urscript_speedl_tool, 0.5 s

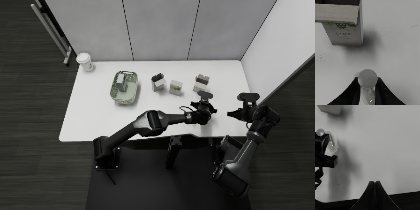R 384 712 348, 10 85 52, 99 -6 -8, 0. L 269 851 480, 28 64 72, 93 -1 -36, 17. Camera 934, -1 88 48, 100 1 0

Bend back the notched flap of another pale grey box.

speedl(in_tool([0.000, 0.000, 0.000, 0.00, 0.00, 0.00]), a=5) # right
rq_move(255) # right
speedl(in_tool([-0.002, 0.002, 0.000, 0.02, 0.00, 0.00]), a=5) # left
rq_move(162) # left
